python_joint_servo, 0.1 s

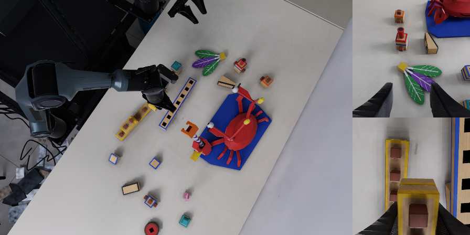R joints 49 114 -80 2 61 -39, 259 -24 88, 0 1 -100, 100 -8 0, 31. L joints -6 38 -26 -5 31 5, 232 279 203, 77 -7 -63, -10 -99 -1, 41. Camera 453 -195 964, -12 18 -98, 84 55 0
right.servo_j([0.858, 1.984, -1.388, 0.043, 1.059, -0.687])
right.gripper.move(0.031)
left.servo_j([-0.099, 0.661, -0.449, -0.084, 0.534, 0.092])
left.gripper.move(0.041)

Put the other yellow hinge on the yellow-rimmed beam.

right.servo_j([0.910, 2.011, -1.446, 0.048, 1.080, -0.590])
right.gripper.move(0.000)
left.gripper.move(0.042)
